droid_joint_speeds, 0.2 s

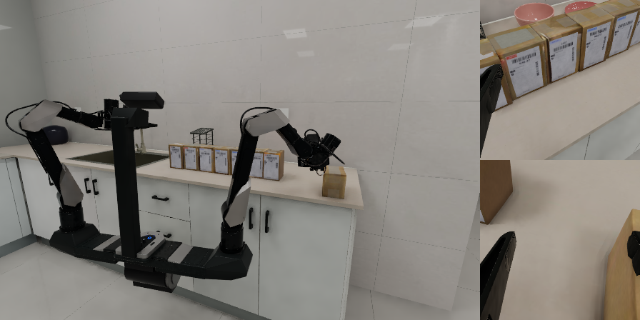R joints -67 101 -56 -14 69 -36, 284 -609 146, 98 8 -19, 10 -99 9, 75. L joints -30 73 -53 -17 -11 3, 293 130 283, 73 -68 -8, -68 -73 -1, 105. Camera -737 -523 371, 95 20 -22, 21 -98 0

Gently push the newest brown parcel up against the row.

[-0.42, 0.06, -0.02, 0.04, 0.15, -0.02, 0.00, 0.00, 0.00, 0.00, 0.00, 0.00, 0.00, 0.00]
